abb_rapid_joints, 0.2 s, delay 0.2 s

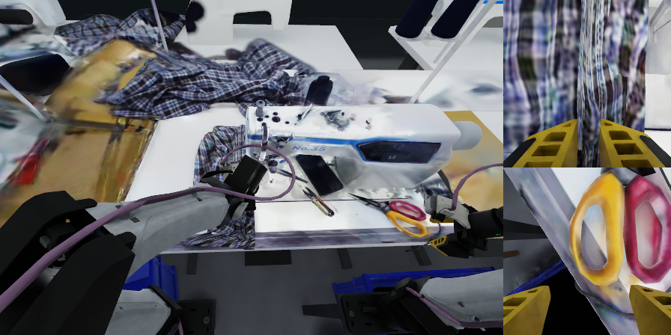R joints -57 97 59 -62 -16 -118, 169 -432 45, 14 28 -95, 86 -51 -2, 67. L joints -36 88 42 -18 -17 -37, 289 99 32, 50 -1 -86, 8 -100 5, 15. Camera 17 78 577, 57 -4 -82, -4 -100 3
T_ROB_R: MoveAbsJ [-57.4,96.8,59.3,-62.0,-15.7,-118.0], vmax, fine, tool0;
T_ROB_R: g_MoveTo 67.2;
T_ROB_L: MoveAbsJ [-36.0,88.1,41.5,-17.9,-16.8,-37.3], vmax, fine, tool0;
T_ROB_L: g_MoveTo 14.9;

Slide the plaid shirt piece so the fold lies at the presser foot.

T_ROB_R: g_MoveTo 67.6;
T_ROB_L: MoveAbsJ [-36.0,88.1,41.7,-17.5,-15.2,-37.1], vmax, fine, tool0;
T_ROB_L: g_MoveTo 0.0;
